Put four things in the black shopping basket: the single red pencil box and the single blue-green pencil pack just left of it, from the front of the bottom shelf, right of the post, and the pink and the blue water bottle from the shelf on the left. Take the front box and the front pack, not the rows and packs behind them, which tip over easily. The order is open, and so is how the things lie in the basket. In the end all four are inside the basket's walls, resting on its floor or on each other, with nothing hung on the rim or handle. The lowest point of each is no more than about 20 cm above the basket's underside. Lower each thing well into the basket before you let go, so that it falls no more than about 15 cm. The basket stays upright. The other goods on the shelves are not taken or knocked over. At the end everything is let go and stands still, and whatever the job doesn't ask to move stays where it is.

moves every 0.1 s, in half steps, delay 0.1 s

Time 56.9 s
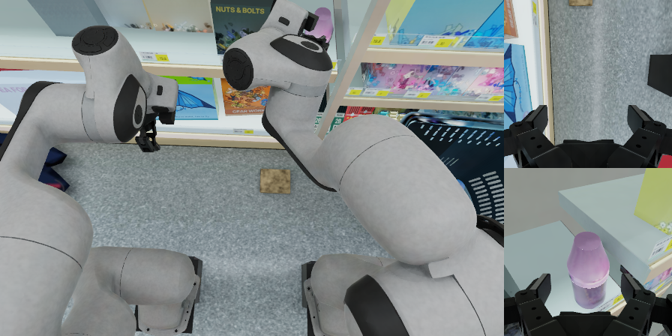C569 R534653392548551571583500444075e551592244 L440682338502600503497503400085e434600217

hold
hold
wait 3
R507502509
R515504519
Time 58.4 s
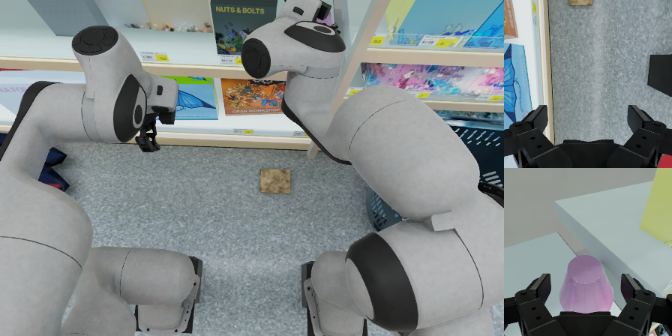C569 R543656404550547573583500444075e553592254 L440682338502600503497503400085e434600217

R512504521
R510502515
R503500508
R502500503
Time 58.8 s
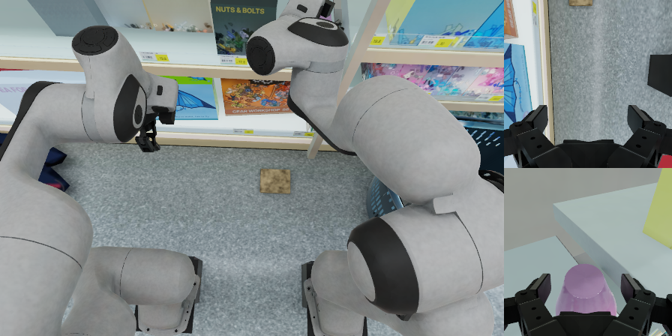C569 R545657408550546573583500444075e554592258 L440682338502600503497503400085e434600217

R500502500500500500460
R500502500500500500460
R500500500500500500460
R500500500500500500460
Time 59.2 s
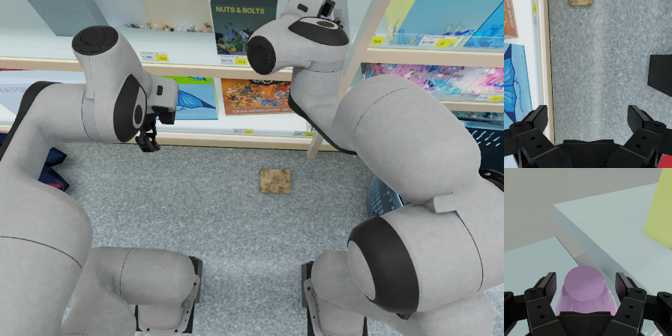C569 R546657408550545574583500444055e554592258 L440682338502600503497503400085e434600217

R500500500500500500460
R500500500500500500460
R500486500500500500460
R500472500500500500460
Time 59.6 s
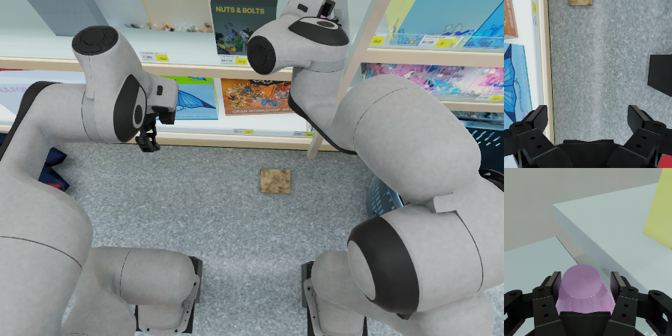C569 R546656408550545574583500444052e554592257 L440682338502600503497503400085e434600217

R498452494
R494444489
R490450485
R492460483
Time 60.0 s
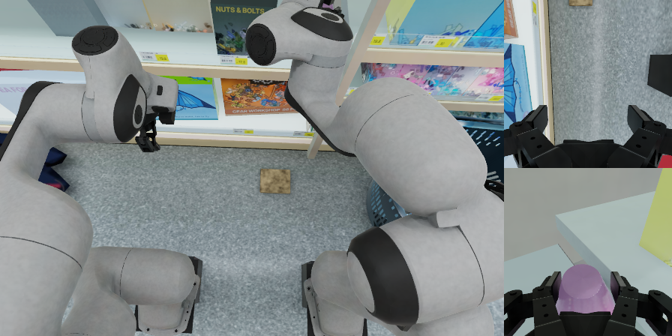C569 R545647407550545574583500444052e553592255 L440682338502600503497503400085e434600217

R497482490
R501494494
hold
hold
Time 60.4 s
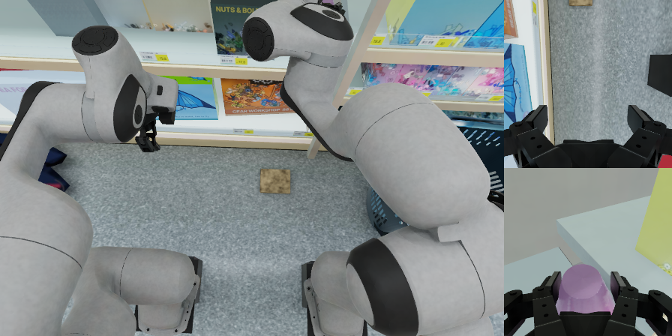C569 R544644406550545574583500444052e553592252 L440682338502600503497503400085e434600217

hold
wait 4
R495496471497504500490
R488494440494510502490
R488492433494510499490
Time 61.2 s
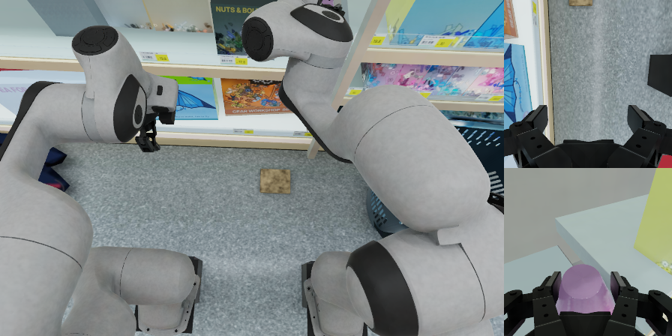C569 R543644403551547572581500442052e552592250 L440682338502600503497503400085e434600217

R490496436494508499490
R498506440491510502490
R497506428491512502490
R496502424493512501490
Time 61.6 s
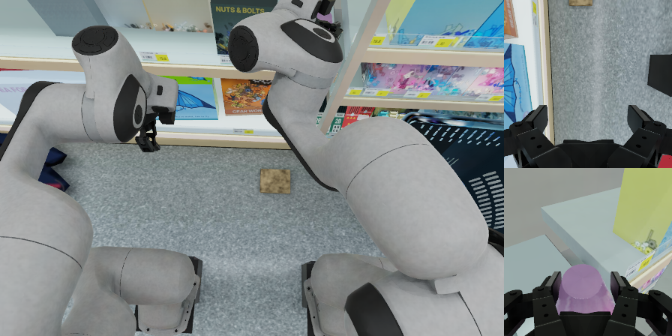C569 R541643387556551565576497436052e551593238 L440682338502600503497503400085e434600217

R504510425491510502490
R508514430491510502490
R518512432490510500490
R526514433492512499490
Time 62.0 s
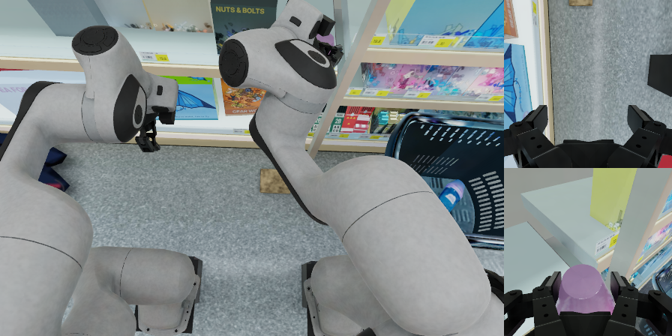C569 R542645374560555558572494431052e551595229 L440682338502600503497503400085e434600217

R534518437491512502490
R543518445492510499490
R550516450492512499490
R555516457493512498490
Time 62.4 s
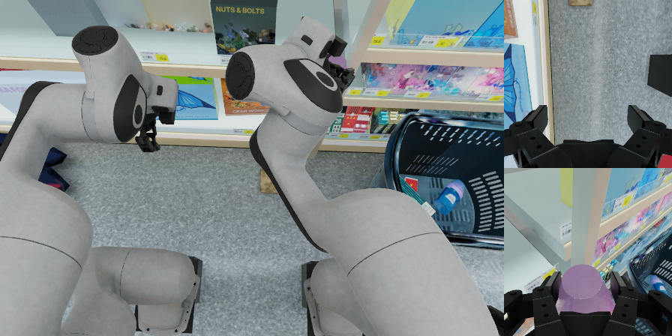C569 R550648362565558549566490426052e552597220 L440682338502600503497503400085e434600217

R557516462493510498490
R559516466494510499490
R562516469494510499490
R564516475493510498490
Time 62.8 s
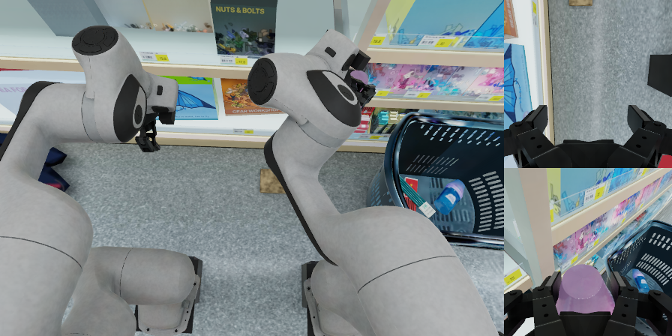C569 R564652354569560540559485421052e553599214 L440682338502600503497503400085e434600217

R567516478493510498490
R568516479493510498490
R568516482494510499490
R568516482496510498490
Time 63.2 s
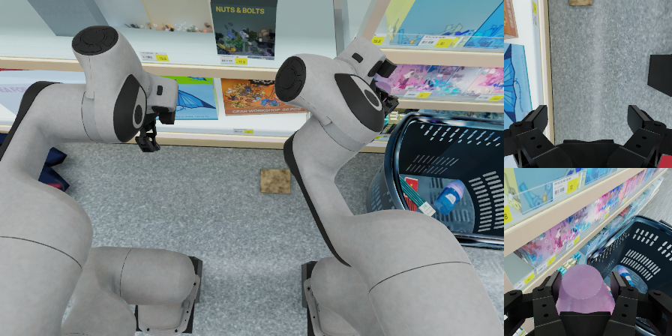C569 R577656349572562531552481417052e552600212 L440682338502600503497503400085e434600217

R569516484495510497490
R569516484495510497490
R567518485494510499490
R566518486494508499490
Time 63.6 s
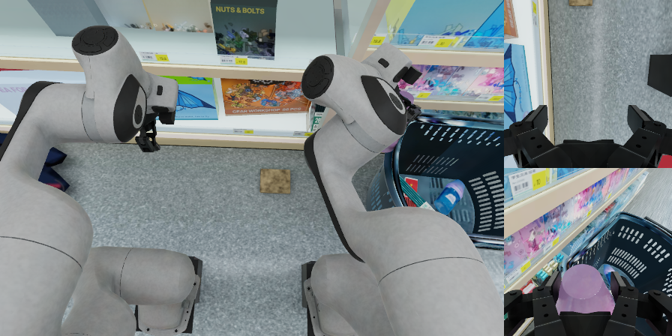C569 R589659346574562524546477414052e552600213 L440682338502600503497503400085e434600217

R567520488496508498490
R566522486496508498490
R566524486494510499490
R564526487496510501490
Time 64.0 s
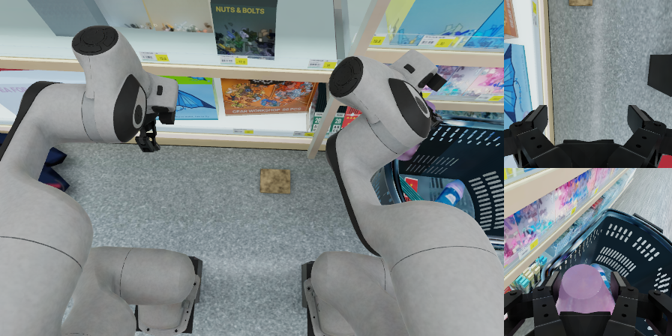C569 R603664342576563516541474413052e551599215 L440682338502600503497503400085e434600217

R564528490496510501490
R563530489496508501490
R558538487496508501490
R554542488497510502490
